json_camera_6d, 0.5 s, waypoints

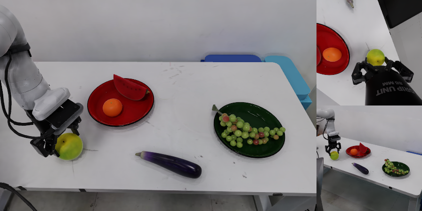R -281 118 648, 2 66 75, -48 66 -58, 76. Camera 611, -2 -66 -75
{"arm": {"position": [-0.281, 0.118, 0.648], "rotation": [0.879, 0.345, -0.328, -0.476, 0.664, -0.577], "gripper": 0.076}}

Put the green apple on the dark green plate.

{"arm": {"position": [-0.274, 0.093, 0.622], "rotation": [0.892, 0.324, -0.316, -0.452, 0.673, -0.586], "gripper": 0.070}}
